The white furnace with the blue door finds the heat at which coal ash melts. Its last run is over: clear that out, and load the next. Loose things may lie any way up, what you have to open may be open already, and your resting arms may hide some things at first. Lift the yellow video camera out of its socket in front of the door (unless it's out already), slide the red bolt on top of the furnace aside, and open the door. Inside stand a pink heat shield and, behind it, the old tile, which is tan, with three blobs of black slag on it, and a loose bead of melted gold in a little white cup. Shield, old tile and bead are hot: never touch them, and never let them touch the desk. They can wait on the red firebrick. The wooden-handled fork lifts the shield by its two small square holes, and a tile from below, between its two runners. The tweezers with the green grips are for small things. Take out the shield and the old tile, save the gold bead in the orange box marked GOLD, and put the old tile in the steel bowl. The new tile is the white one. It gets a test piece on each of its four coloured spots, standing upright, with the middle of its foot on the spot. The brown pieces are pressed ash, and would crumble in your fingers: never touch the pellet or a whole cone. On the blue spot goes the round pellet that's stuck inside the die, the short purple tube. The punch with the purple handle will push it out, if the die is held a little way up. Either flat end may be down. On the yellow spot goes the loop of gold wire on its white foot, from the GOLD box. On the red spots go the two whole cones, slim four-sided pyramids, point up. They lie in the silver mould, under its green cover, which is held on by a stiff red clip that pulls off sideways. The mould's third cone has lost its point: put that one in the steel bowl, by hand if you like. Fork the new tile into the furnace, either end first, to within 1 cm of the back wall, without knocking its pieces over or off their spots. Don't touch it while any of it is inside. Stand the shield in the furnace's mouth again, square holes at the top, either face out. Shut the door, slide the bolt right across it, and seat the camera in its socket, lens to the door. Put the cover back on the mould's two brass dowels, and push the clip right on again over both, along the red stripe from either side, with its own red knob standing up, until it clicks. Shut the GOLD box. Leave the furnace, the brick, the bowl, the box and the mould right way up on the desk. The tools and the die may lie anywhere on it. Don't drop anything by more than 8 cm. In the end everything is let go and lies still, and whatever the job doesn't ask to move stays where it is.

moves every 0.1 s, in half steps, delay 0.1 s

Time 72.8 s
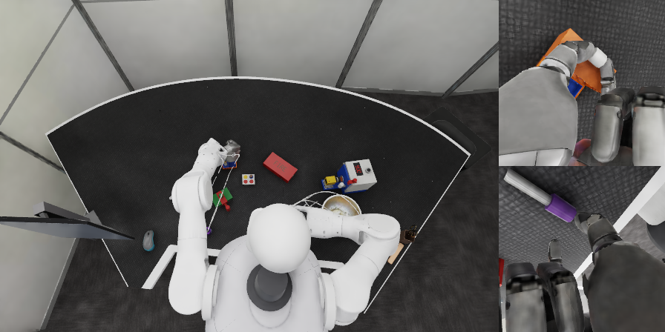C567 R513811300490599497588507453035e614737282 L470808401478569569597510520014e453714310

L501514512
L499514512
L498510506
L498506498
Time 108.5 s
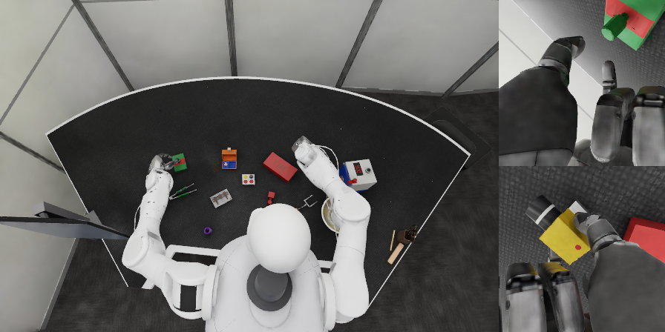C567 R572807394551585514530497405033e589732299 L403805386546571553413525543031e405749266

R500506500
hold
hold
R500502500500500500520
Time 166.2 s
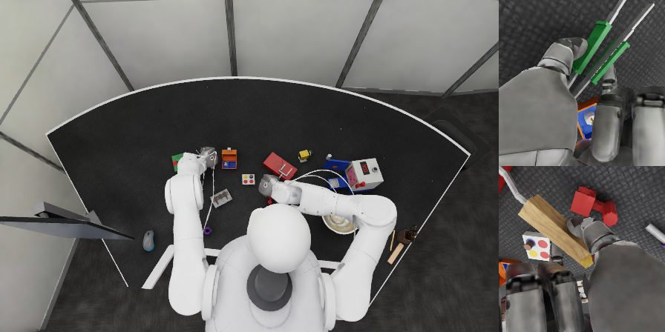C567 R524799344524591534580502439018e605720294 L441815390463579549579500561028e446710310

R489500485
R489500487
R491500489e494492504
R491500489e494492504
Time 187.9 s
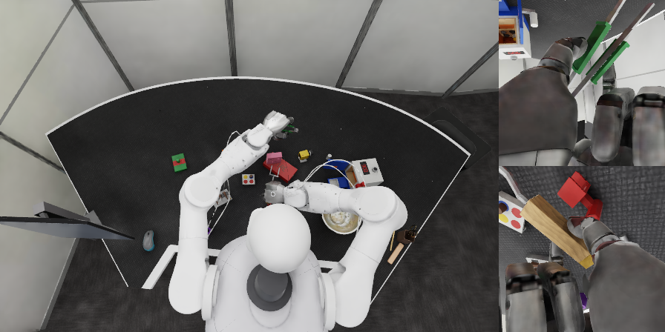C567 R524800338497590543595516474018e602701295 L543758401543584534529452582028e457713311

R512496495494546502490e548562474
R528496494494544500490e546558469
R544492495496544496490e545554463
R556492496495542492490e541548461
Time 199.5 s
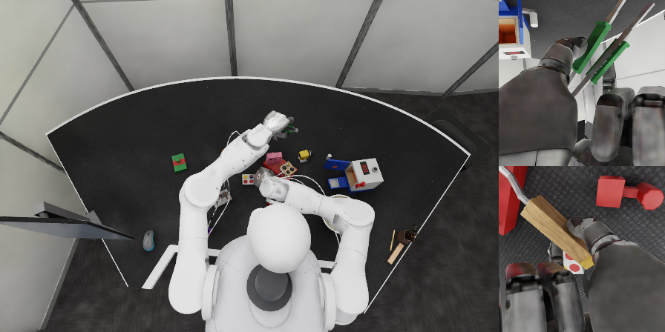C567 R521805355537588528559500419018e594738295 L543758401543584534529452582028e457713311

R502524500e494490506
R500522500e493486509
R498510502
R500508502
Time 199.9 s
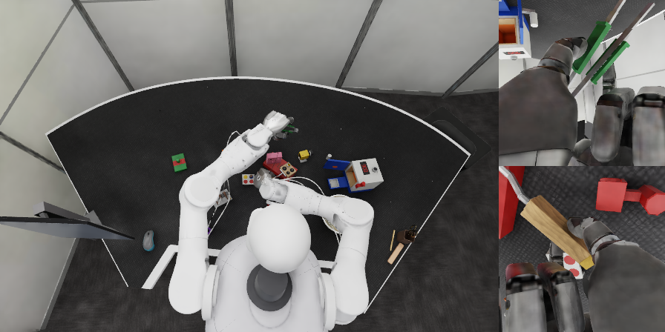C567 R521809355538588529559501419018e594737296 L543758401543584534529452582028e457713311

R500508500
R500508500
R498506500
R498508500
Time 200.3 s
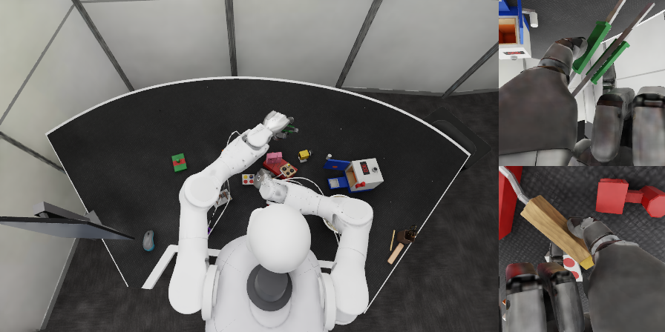C567 R521810355538588529559501419018e593737296 L543758401543584534529452582028e457713311

R489506493
R481502485e488498505
R481500485e488498507
R479498487
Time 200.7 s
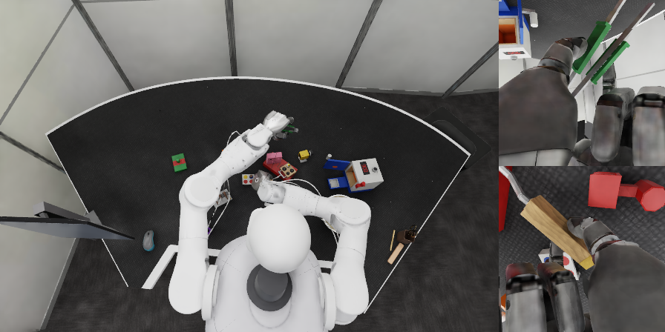C567 R519811353538588529559501419018e592738296 L543758401543584534529452582028e457713311

R477500484
R481502483
R483502487
R483500487
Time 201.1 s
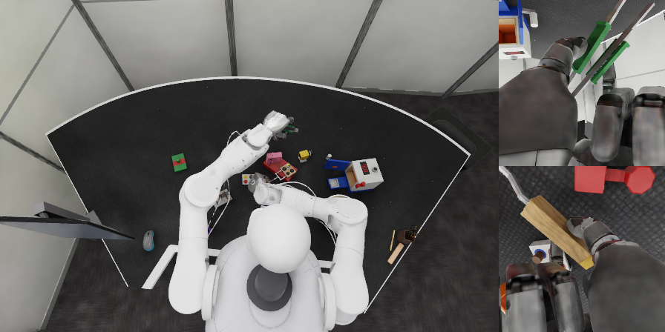C567 R514811350538588529559501419018e589739297 L543758401543584534529452582028e457713311

R483500487
R485500489
R487500491
R489500491
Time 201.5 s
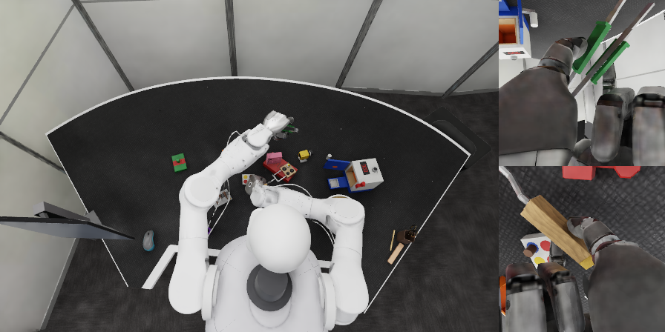C567 R512811348538588529559501419018e587740297 L543758401543584534529452582028e457713311

R489502491
R489502491e494516494
R489500493e494516494
R491500493
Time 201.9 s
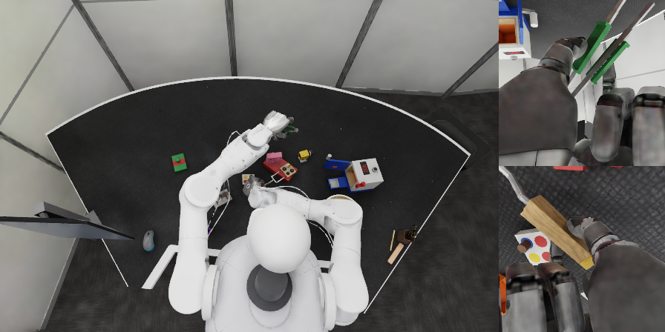C567 R509811346538588529559501419018e586742296 L543758401543584534529452582028e457713311

R496500496
R498490498
R500476500
R500472502
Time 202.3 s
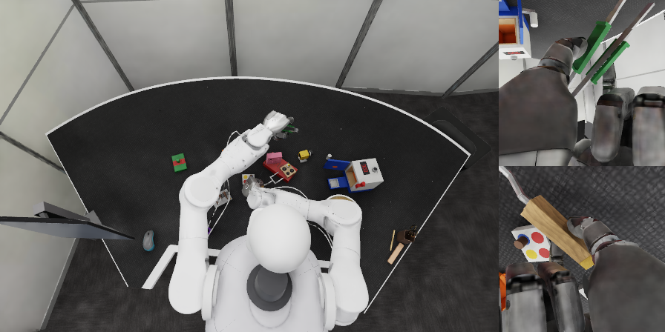C567 R508809345538588529559501420018e586743296 L543758401543584534529452582028e457713311

R500484500
hold
hold
hold
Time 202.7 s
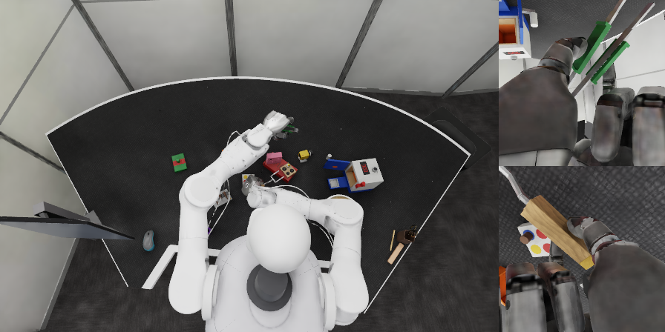C567 R508806345538588529559501419018e587741297 L543758401543584534529452582028e457713311

R510496505e506494502
R533480518500500496490e522476502
R562458532502498494490e544452503
R591436542502498494490e564430497
R613414544501500492490e579414486
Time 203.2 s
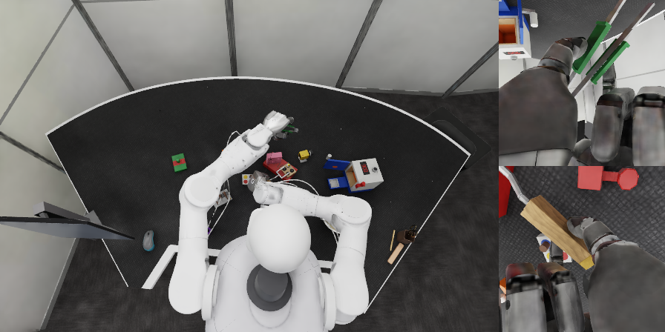C567 R518800350540587530560500420018e594734296 L543758401543584534529452582028e457713311

R627396539501500492490e586404472
R632384525e591402453
R629376507500504498490e588406436
R622378489e581418422
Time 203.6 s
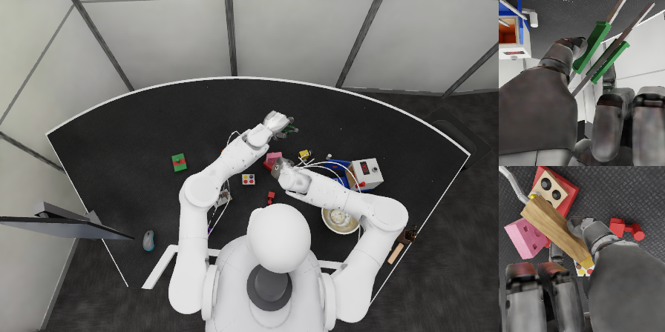C567 R545777357544585530560497420018e612714289 L543758401543584534529452582028e457713311

R606384472500502504490e574432410
R587396462499502508490e564450409
R569412455499502510490e550468414
R549432456501500510490e539484425
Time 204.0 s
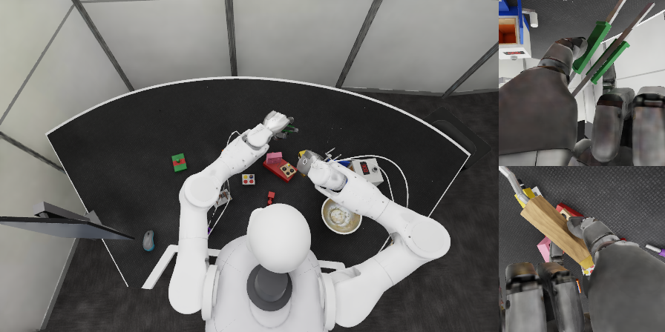C567 R568751349541587528559499419018e627701270 L543758401543584534529452582028e457713311

R532450466501498508490e526494444
R517472479e514498469
R505490492e505498490
hold
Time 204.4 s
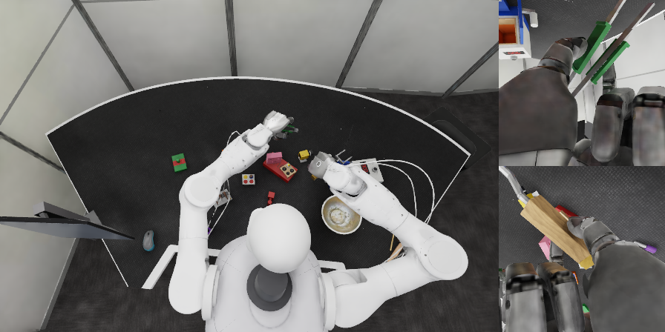C567 R572744344538588529559501419018e631699261 L543758401543584534529452582028e457712311

hold
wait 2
L494504496502500502500e494498500
L481518491503502510500e484494499
L463534485506506522500e472486498
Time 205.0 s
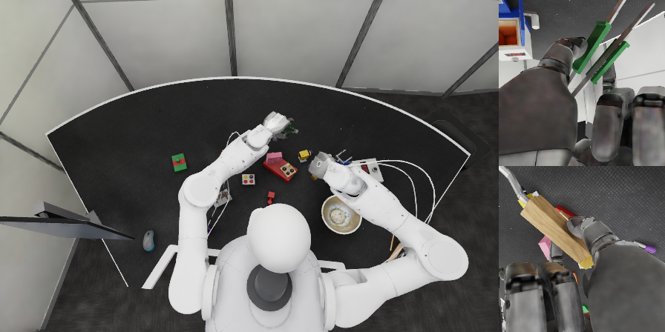C567 R572744344537588529559501419018e631699261 L541760400540585534532452582028e455711310

L442552472508510533500e460480497
L419568464509514539500e447474494
L398582453509516543500e441472490
L381588438507516546500e433470485
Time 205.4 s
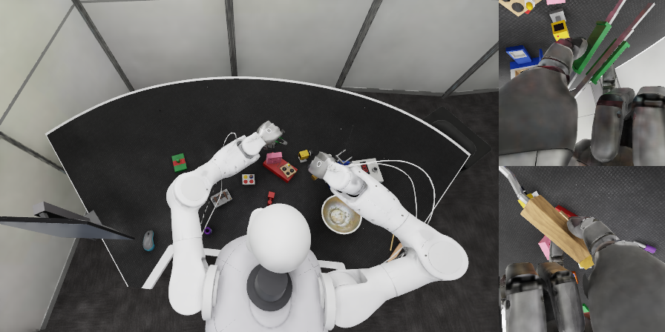C567 R572744344537588529559501419018e631699261 L528772393522591536550458575028e447708309

L366592421503518548500e426468479
L359592408499518544500e428468473
L360588390497518538500e427470467
L371576375494520532500e429474463
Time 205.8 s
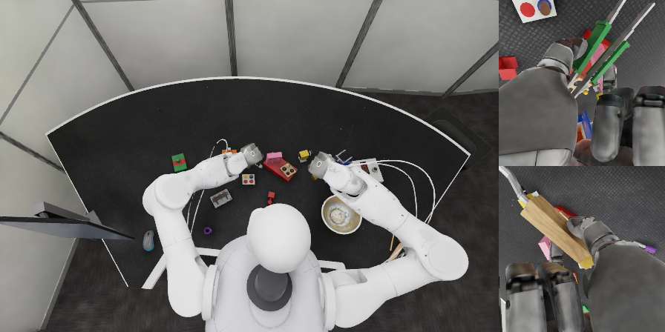C567 R572744344537588529559501419018e631699261 L499793374495593537572478566028e432701305

L384566364490520527500e431478459
L406554362489516519500e439482458
L430540365489514511500e445486460
L451528375488514507500e453490463
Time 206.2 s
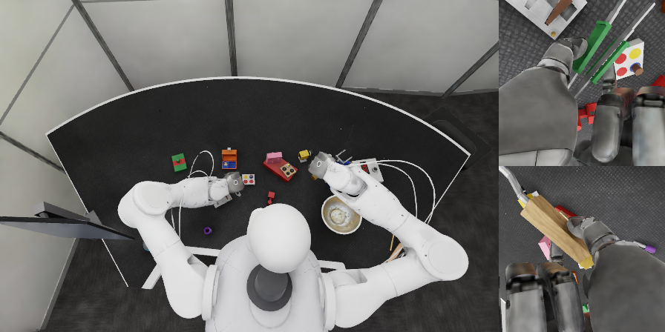C567 R572744344537588529559501419018e631699261 L477807344483594531583496555028e418697297

L468518396490510503500e464494469
L483508425494506500500e474496476
L493502456e485498485
L497500486e494500494
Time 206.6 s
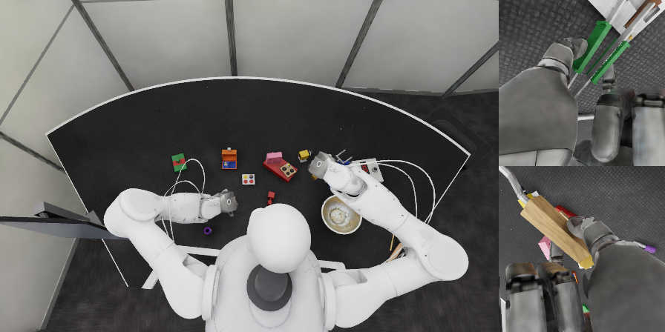C567 R572744344537588529559501419018e631699261 L471810324483595527587501549028e411696291

hold
hold
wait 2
L498506504496502498500
L498512506494500494500
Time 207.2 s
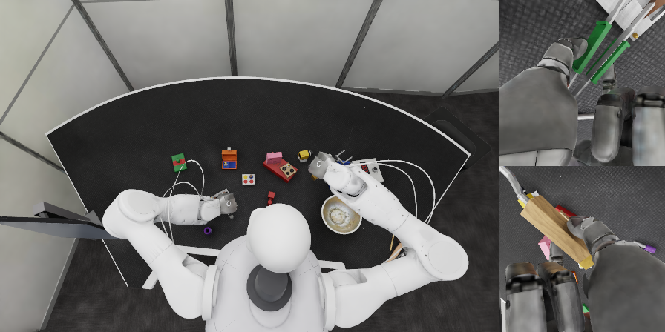C567 R572744344537588529559501419018e631699261 L470810324484595526587501549028e411696290

L498514504
L498516504e517500515
L500510502e519494517
L500508502
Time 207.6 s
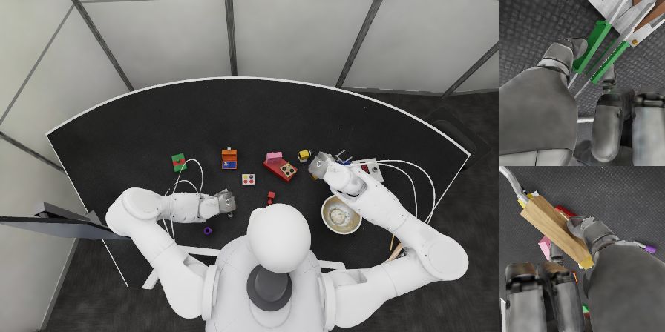C567 R572744344537588529559501419018e631699261 L470813325486596524587501549028e412697292

L498510504
L498510502
L500504500
Le511494507
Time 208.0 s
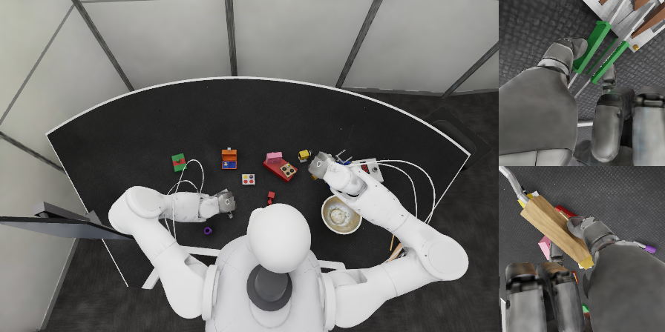C567 R572744344537588529559501419018e631699261 L469815325486596524587501549028e414697293

L502502498496502498488e511494507
L502504496492502497488
L500504498
hold
